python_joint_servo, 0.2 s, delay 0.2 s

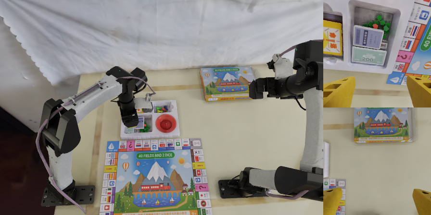R joints -13 76 97 -84 -6 -11, 268 -395 320, 47 0 -88, 0 -100 -1, 94. L joints -39 118 103 -79 4 39, 291 105 123, -8 -1 -100, -97 -22 8, 65. Camera -116 -10 874, 51 -2 -86, -4 -100 0
right.servo_j([-0.229, 1.318, 1.689, -1.467, -0.101, -0.194])
right.gripper.move(0.094)
left.servo_j([-0.681, 2.057, 1.803, -1.381, 0.067, 0.681])
left.gripper.move(0.065)

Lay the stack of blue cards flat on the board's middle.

left.servo_j([-0.756, 2.206, 1.876, -1.305, 0.007, 0.819])
left.gripper.move(0.066)
